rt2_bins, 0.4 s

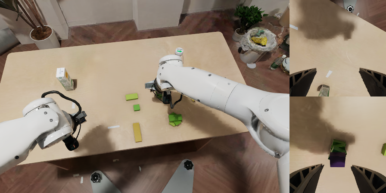R 590 -108 71, 35 0 -94, 1 100 0, 45. L 428 255 132, 30 17 -94, -48 88 0, 70. Camera 175 13 772, 47 -6 -88, -11 -99 1

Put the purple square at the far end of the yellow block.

0 128 128 120 128 128 128 112 128 128 128 128 128 128 30
